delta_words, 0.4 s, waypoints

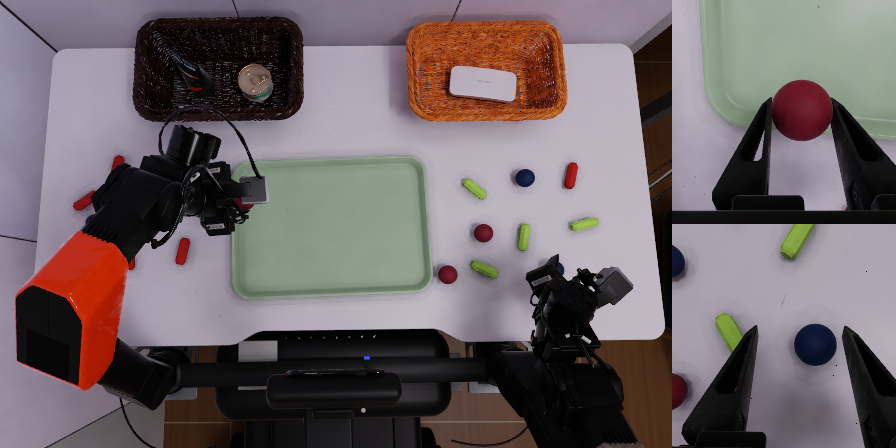R 407 799 40, 48 61 63, 68 19 -70, 52. L -163 794 163, 40 90 16, 8 14 -99, 35. Camera 874, 0 99 15, 100 0 0

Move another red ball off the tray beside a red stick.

R right 3 down 16 near 3 tipnear 4 cw 3 tipleft 1 open 2 L left 92 down 12 tipnear 1 ccw 2 tipleft 6 close 35
